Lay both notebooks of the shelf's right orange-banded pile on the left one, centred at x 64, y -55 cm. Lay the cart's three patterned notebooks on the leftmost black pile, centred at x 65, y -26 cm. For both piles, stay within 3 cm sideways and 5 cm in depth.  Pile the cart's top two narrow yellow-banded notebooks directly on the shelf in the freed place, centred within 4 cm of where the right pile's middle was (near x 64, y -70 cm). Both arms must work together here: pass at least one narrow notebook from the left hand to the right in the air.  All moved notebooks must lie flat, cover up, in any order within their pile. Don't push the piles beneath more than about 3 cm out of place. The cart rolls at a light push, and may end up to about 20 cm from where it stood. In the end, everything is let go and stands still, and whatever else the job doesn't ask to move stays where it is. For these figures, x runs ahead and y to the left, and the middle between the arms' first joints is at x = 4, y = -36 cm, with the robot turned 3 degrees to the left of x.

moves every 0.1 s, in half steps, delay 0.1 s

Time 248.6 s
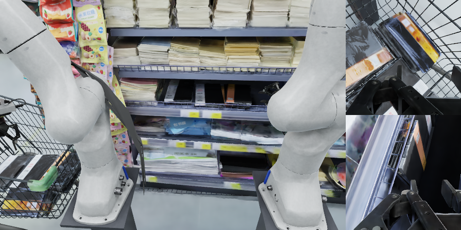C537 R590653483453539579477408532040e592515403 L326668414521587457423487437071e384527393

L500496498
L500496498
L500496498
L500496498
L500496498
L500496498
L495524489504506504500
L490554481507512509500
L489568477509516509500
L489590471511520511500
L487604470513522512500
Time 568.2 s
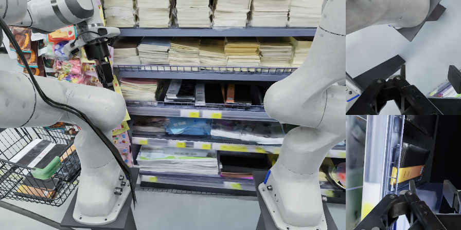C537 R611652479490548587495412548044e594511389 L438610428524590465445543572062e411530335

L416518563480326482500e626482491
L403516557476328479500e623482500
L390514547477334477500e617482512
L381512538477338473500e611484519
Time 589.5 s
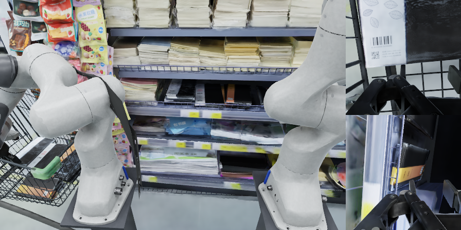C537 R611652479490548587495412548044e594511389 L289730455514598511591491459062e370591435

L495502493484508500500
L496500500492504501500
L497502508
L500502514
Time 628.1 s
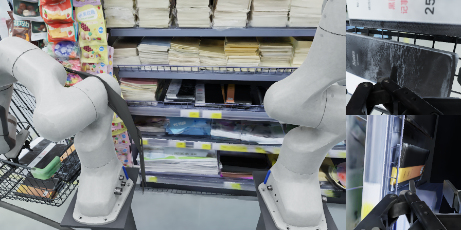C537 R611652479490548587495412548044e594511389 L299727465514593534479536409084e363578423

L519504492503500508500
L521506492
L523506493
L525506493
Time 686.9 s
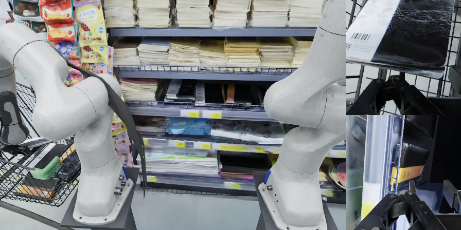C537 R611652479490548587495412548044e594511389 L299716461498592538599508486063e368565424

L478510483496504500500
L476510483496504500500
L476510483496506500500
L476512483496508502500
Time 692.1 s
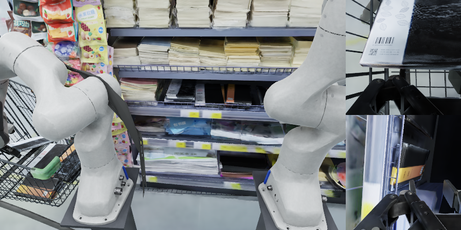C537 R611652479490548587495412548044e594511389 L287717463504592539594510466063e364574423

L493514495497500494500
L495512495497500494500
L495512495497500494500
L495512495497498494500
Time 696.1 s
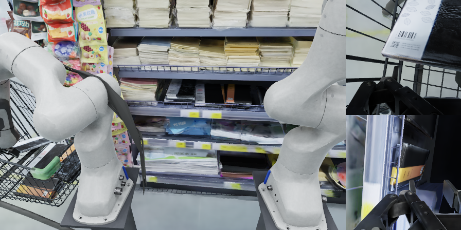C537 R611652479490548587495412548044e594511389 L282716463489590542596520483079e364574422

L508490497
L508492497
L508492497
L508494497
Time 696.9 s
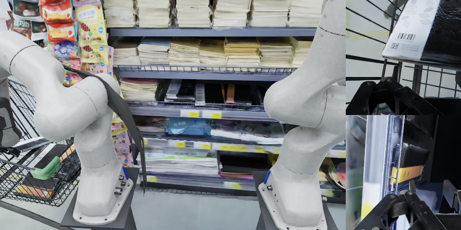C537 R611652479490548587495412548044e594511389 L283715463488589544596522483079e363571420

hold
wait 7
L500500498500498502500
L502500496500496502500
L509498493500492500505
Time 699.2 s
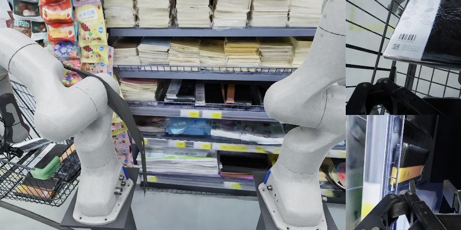C537 R611652479490548587495412548044e594511389 L286714460482589542597524491086e364568419

L504494502
L504496502
hold
hold
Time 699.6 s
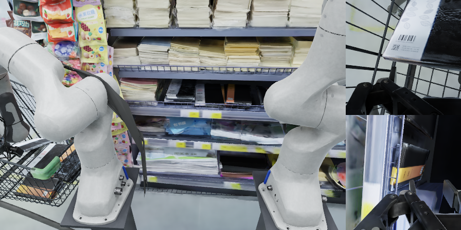C537 R611652479490548587495412548044e594511389 L287713460482589542597524491086e364567419

hold
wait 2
L500496504500506502500
L499490508499512506500
L500482516499522512500
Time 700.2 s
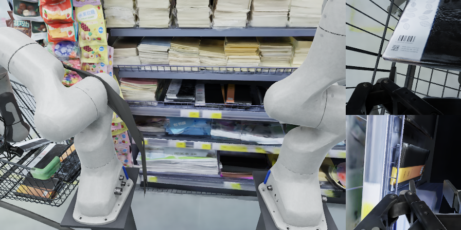C537 R611652479490548587495412548044e594511389 L287713460482589542596525490086e364567419

L499476522500532516500
L501472526500538518500
L503468527500542518500
L507468527502542518500
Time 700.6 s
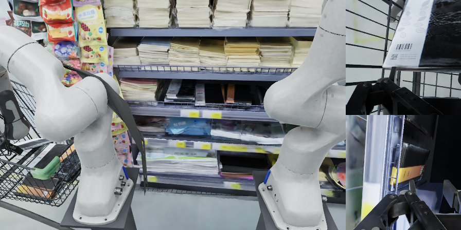C537 R611652479490548587495412548044e594511389 L287710464481588544591532475086e364565418

L511466527502544518500
L515466528504546519494
L515464528504546521494
L517466526504548521491
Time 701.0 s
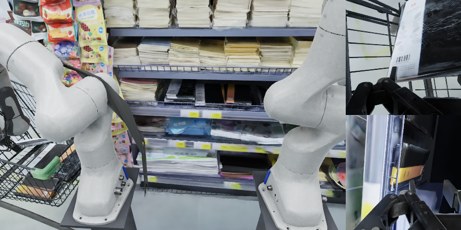C537 R611652479490548587495412548044e594511389 L287705468482586548580541456082e365562417

L521466527505548523500
L521470525503550523492
L523472523503550523500
L522476521503550523493
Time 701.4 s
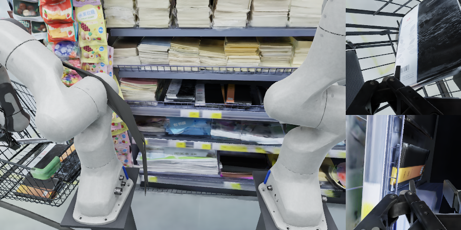C537 R611652479490548587495412548044e594511389 L290700472483584552561550439073e366559415

L522476521503548523500
L522478519503548523492
L522478519503548523500
L522480517503550523493
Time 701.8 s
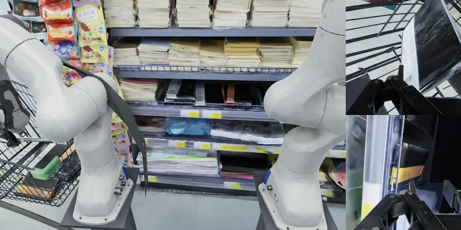C537 R611652479490548587495412548044e594511389 L292697475486582555541556428067e367556414

L522482517505550523500
L520484515503550523493
L521486513504550521495
L519490510503548512493
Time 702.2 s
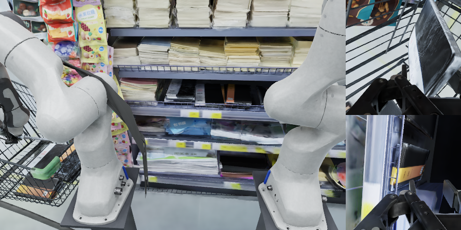C537 R611652479490548587495412548044e594511389 L295694478489580560511561421057e367554413

L519494508503548506500
L515498506502540496494
L512500501503532490500
L506504501502526482495
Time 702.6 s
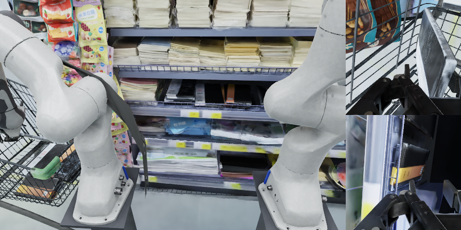C537 R611652479490548587495412548044e594511389 L298692481499578562491562422050e367553412

L502504502501520478500
L498508502497516475500
L496514504495514475500
L492520501494508479500
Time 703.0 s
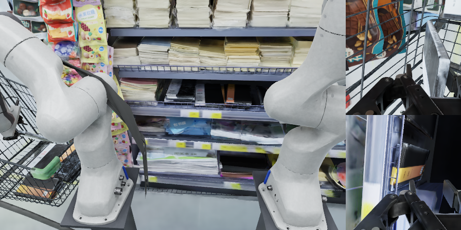C537 R611652479490548587495412548044e594511389 L301690482512576564486565425047e367554411

L490526501494504485500
L490528499493502489500
L490526499493502491500
L490524497493500493500
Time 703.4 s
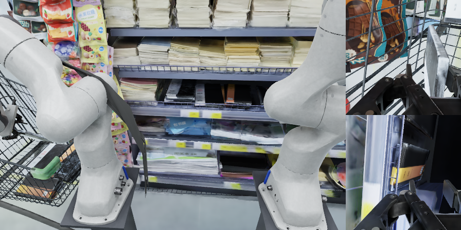C537 R611652479490548587495412548044e594511389 L301689482518575563487566426047e366555412

L490524497493500493500
L490522499495500495500
L492514501
L492506501
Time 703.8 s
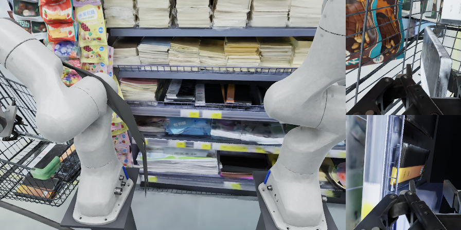C537 R611652479490548587495412548044e594511389 L300692482520576561488564424047e365557413

L494500501
L498496500
L500494498
L502494498
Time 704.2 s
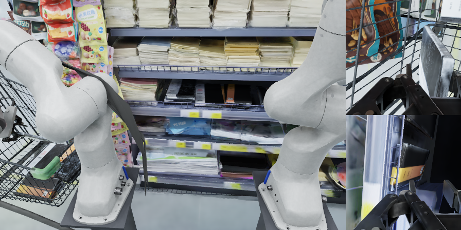C537 R611652479490548587495412548044e594511389 L299693482520577561489564424047e365559413

L502494498
L502496498
L502496498
L502496498
L502496498
L502496498
L501498492500500500476
L499502488500500500476
L500504484500500500479
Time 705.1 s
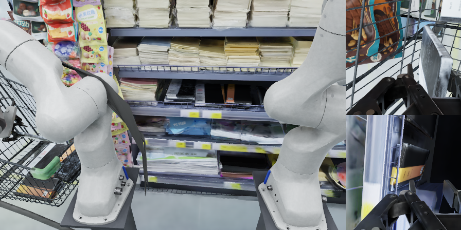C537 R611652479490548587495412548044e594511389 L299693482520577561489564424039e365559413

L500506482500500500466
L502510480500500500475
L503512478502500500477
L504510482502502500485
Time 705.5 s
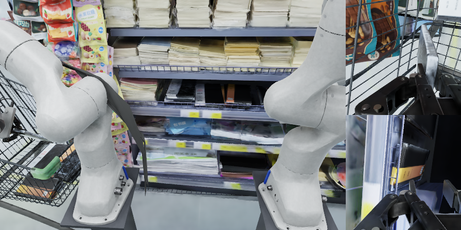C537 R611652479490548587495412548044e594511389 L298693480519577561489563423016e365559413

L507506493502502498486
L506506499502502500486
L506506499502502500486
L506506499
L506506499
L506506499
L506506499
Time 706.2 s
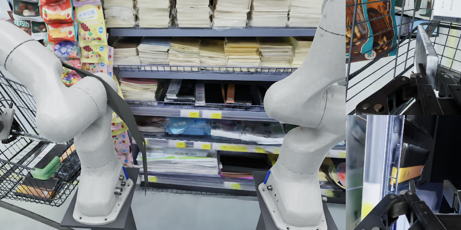C537 R611652479490548587495412548044e594511389 L298694478520577560489563423014e364559412

L506504499
L504504500
hold
hold
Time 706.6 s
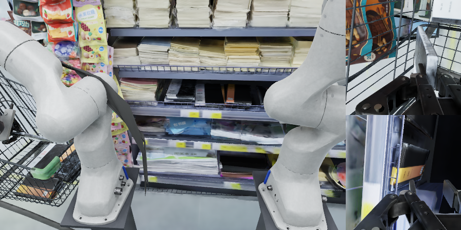C537 R611652479490548587495412548044e594511389 L299694478520577561489563423014e364559412

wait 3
L506482487
L511462471
L528436455498500502490
L539410442493500505490
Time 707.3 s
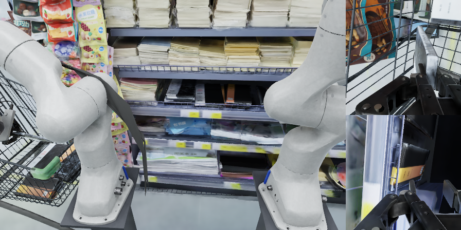C537 R611652479490548587495412548044e594511389 L300694477520577561489563423014e365558411

L556378434485500508490
L571358428478498512490
L559384443480498512490
L572380440474498513490
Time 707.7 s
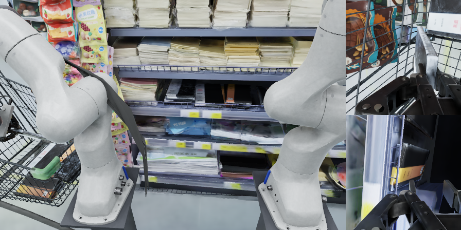C537 R611652479490548587495412548044e594511389 L306683470519579558486561422014e371546409

L578380435470496515490
L587370426466494516490
L567392442474494513490
L572382440474492513490
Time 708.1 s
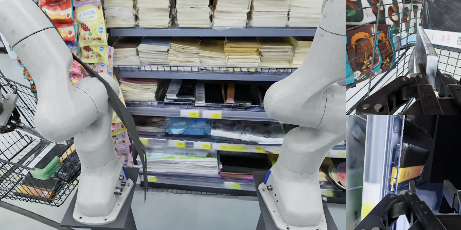C537 R611652479490548587495412548044e594511389 L316669463515586548482550416014e385530407

L572378434474492515490
L579368427470492517490
L587354428470490519490
L567382447480490516490
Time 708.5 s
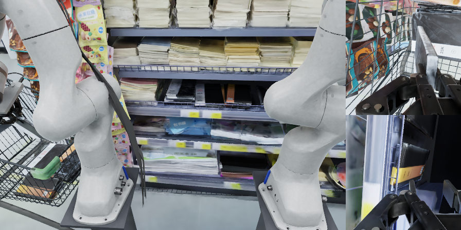C537 R611652479490548587495412548044e594511389 L326656455512593536478537410014e402518401

L568380450482490518490
L571380444480490518490
L578370437476490519490
L586356438476490519490
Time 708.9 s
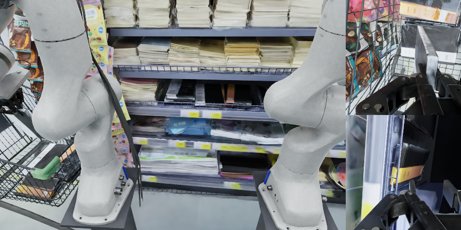C537 R611652479490548587495412548044e594511389 L336641447506597524476525406014e420511390

L568384456484490516490
L568384452484490518490
L569384444482490518490
L576374437476492519490
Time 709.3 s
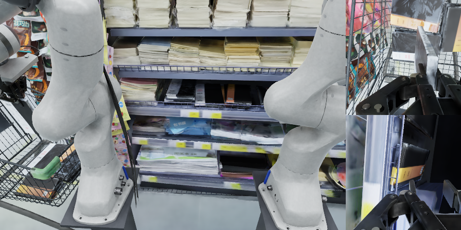C537 R611652479490548587495412548044e594511389 L347626441500599514475513404014e441510378

L580362433475492523490
L583354431475490525490
L583354429475490527490
L583356427475490527490
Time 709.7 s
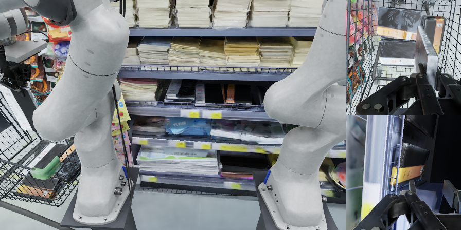C537 R611652479490548587495412548044e594511389 L360609433495600500474498403014e461516368

L581358429475490527490
L579358431475492525490
L550390454483492522490
L523424475492492517490
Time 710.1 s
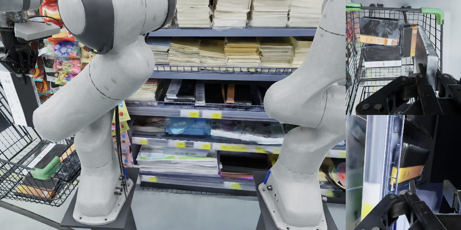C537 R611652479490548587495412548044e594511389 L374592422486598486475482405014e478527360

L501456492499492512490
L490474499499492508490
L486478502499492506490
L486480502499492506490
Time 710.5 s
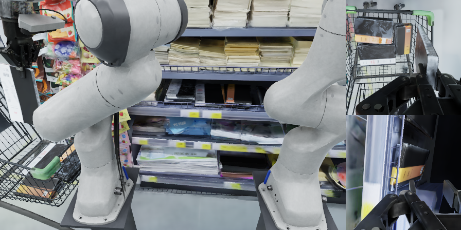C537 R611652479490548587495412548044e594511389 L377587420483597483476479405014e483531358

L489480505501494506490
L491482507
L495488507
L497494506
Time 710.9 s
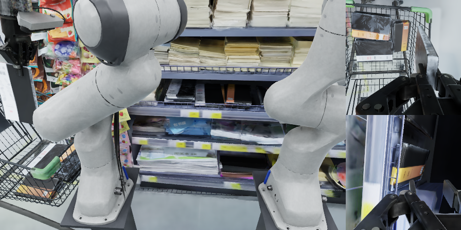C537 R611652479490548587495412548044e594511389 L375585420480596482480478405014e483531358

hold
hold
hold
hold
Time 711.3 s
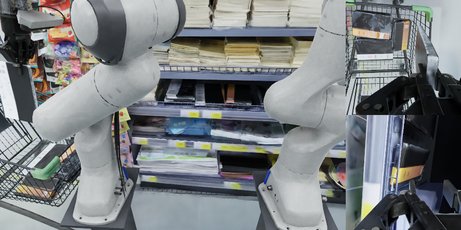C537 R611652479490548587495412548044e594511389 L375584420480597483480479404014e482530358

hold
L502502500500502500490e500500498
L507504505496508498490e497500494
L515506512494520497490e490498485
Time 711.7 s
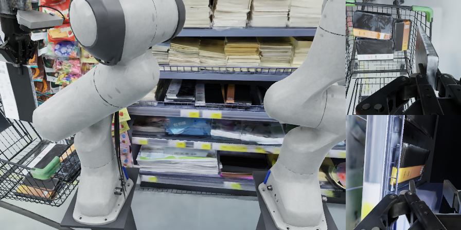C537 R611652479490548587495412548044e594511389 L375584421480597483479479404014e481530357

L522512519491532495490e481496474
L533516524485546492490e472496464
L541520527481560490490e465496458
L549524530477572489490e456494450
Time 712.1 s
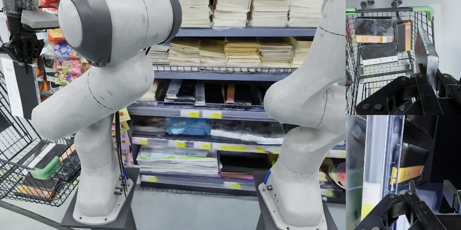C537 R611652479490548587495412548044e594511389 L378585424479596482466475409014e478530354

L557528533473582487490e446494445
L564532534469592486490e436494442
L570534535465600486490e426494441
L577534533463608486490e416492442
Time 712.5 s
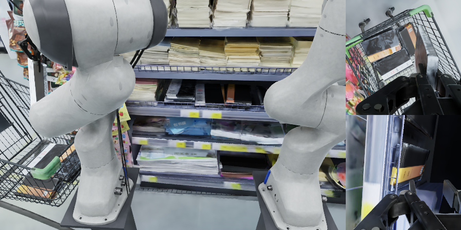C537 R611652479490548587495412548044e594511389 L385587430477595479437469429014e472528347

L581534530459616487490e406492445
L586534526455622489490e397492450
L588534523451626490490e390492459
L590534519449630492490e385492470
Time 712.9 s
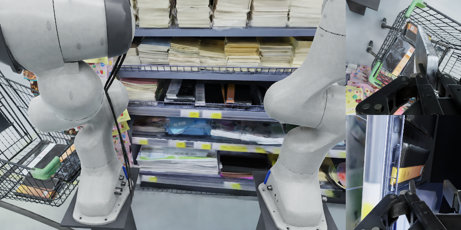C537 R611652479490548587495412548044e594511389 L399591437467591477408463487014e456526339

L591532513444634493490e381490482
L592530509442636497490e378490494
L590528503439636501490e376490505
L589526498437636505490e379490518
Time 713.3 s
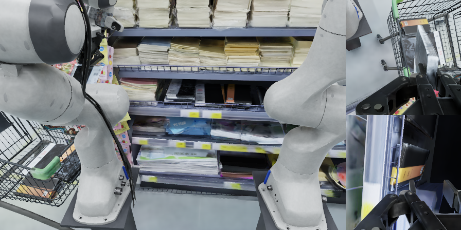C537 R611652479490548587495412548044e594511389 L414595442453586481422470555014e438525336

L587524494434636510490e384490530
L584522490434634516490e388490541
L582520486435632520490e395490552
L579518481434628526490e404490559
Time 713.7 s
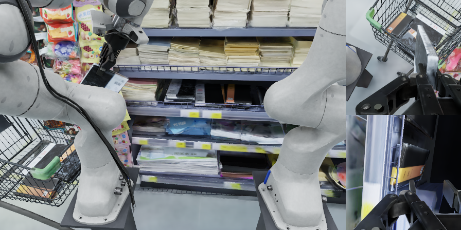C537 R611652479490548587495412548044e594511389 L428597443441580492470487594014e422523340

L575516479436626531490e414492566
L569512478439620535490e423492569
L565510476443616540490e433492573
L560508473446610544490e443494574
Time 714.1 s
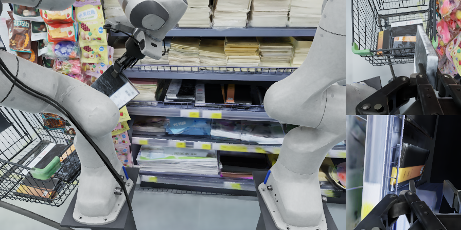C537 R611652479490548587495412548044e594511389 L442599441432572513533514594014e408521350

L556506472452604547490e453494575
L550504472456596547490e461494572
L545504473460588548490e470494569
L537502474466580548490e478494564
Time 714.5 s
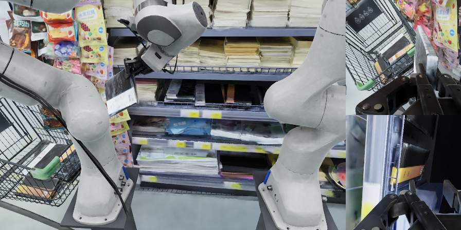C537 R611652479490548587495412548044e594511389 L456599437433563538572544554014e400520363

L531502475470572547490e483496556
L525500477475562543490e488496551
L516500480479552540490e491498541
L508500485484544536490e494498534
